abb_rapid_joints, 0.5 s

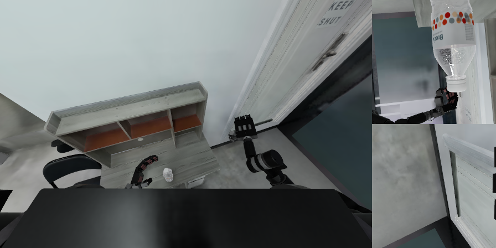R joints 115 -70 -127 -99 -41 50 38, 577 -377 684, 59 42 -69, 58 -82 0, 78, tips -31 89 163, -8 170 194, -12 196 171, -11 214 142. L joints 78 97 165 6 109 -80 -76, 320 230 556, 40 -44 81, -73 38 57, 117, tips -34 -91 164, 54 -218 212, 50 -245 187, 46 -262 154. Torso joints 153. Base. Camera 113 0 1396, 61 1 -79, 0 -100 -1
T_ROB_R: MoveAbsJ [114.8,-70.1,-126.5,-99.0,-41.4,49.9,37.8], vmax, fine, tool0;
T_ROB_R: g_MoveTo 78.1;
T_ROB_R: Set_thumb [-30.9,88.9,163.1];
T_ROB_R: Set_index [-8.4,170.1,194.1];
T_ROB_R: Set_middle [-12.4,195.5,171.2];
T_ROB_R: Set_ring [-11.2,214.2,142.1];
T_ROB_L: MoveAbsJ [77.8,97.2,165.4,6.1,109.1,-79.7,-76.5], vmax, fine, tool0;
T_ROB_L: g_MoveTo 117.2;
T_ROB_L: Set_thumb [-33.9,-91.3,163.7];
T_ROB_L: Set_index [53.8,-218.3,211.9];
T_ROB_L: Set_middle [49.8,-245.0,186.7];
T_ROB_L: Set_ring [46.3,-261.7,153.6];
Set_torso [152.7];
Set_base [0.0,0.0,0.0];

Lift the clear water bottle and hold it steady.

T_ROB_R: MoveAbsJ [116.1,-67.7,-127.0,-104.8,-32.3,49.4,30.3], vmax, fine, tool0;
T_ROB_R: g_MoveTo 69.7;
T_ROB_R: Set_thumb [-29.8,89.5,162.6];
T_ROB_R: Set_index [-15.1,162.8,187.7];
T_ROB_R: Set_middle [-19.4,187.7,165.0];
T_ROB_R: Set_ring [-17.9,206.5,136.4];
T_ROB_L: MoveAbsJ [78.1,97.7,165.5,6.2,109.0,-79.9,-75.9], vmax, fine, tool0;
T_ROB_L: Set_thumb [-34.3,-91.0,164.0];
T_ROB_L: Set_index [54.0,-218.3,211.9];
T_ROB_L: Set_middle [49.5,-244.9,186.7];
T_ROB_L: Set_ring [46.2,-261.6,153.6];
Set_torso [125.5];
Set_base [-0.1,-0.1,0.0];
